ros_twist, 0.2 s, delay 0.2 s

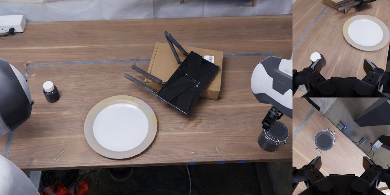R 330 -346 215, 1 0 -100, -66 75 0, 85. L 477 390 196, 26 -60 -76, -92 -38 -1, 85. Camera -119 50 970, 58 -3 -81, -5 -100 0

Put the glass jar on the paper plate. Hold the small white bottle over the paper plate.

right_twist: {linear: {x: 0.007, y: -0.055, z: -0.048}, angular: {x: -0.01, y: 0.02, z: -0.49}}
right_gripper: {position: 0.085}
left_twist: {linear: {x: 0.089, y: 0.085, z: -0.068}, angular: {x: -0.37, y: -0.20, z: 0.22}}
left_gripper: {position: 0.085}
